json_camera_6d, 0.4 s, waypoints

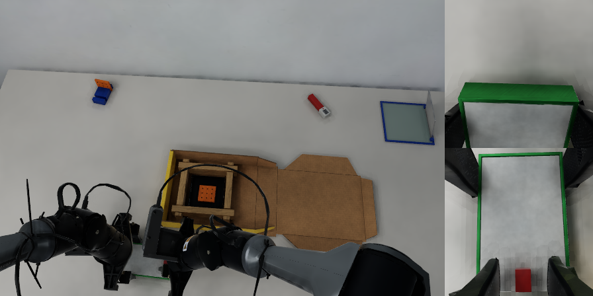R -113 228 761, -51 34 79, 11 -88 45, 30. L -189 230 784, 17 47 87, 8 -88 46, 67. Camera 821, 0 -46 -89
{"right": {"position": [-0.113, 0.228, 0.761], "rotation": [-0.855, -0.319, -0.409, 0.113, -0.884, 0.454], "gripper": 0.030}, "left": {"position": [-0.189, 0.230, 0.784], "rotation": [-0.982, 0.011, 0.189, 0.079, -0.882, 0.465], "gripper": 0.067}}

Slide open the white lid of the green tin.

{"right": {"position": [-0.113, 0.233, 0.768], "rotation": [-0.862, -0.317, -0.395, 0.112, -0.881, 0.460], "gripper": 0.000}, "left": {"position": [-0.189, 0.230, 0.784], "rotation": [-0.982, 0.013, 0.189, 0.077, -0.882, 0.465], "gripper": 0.056}}
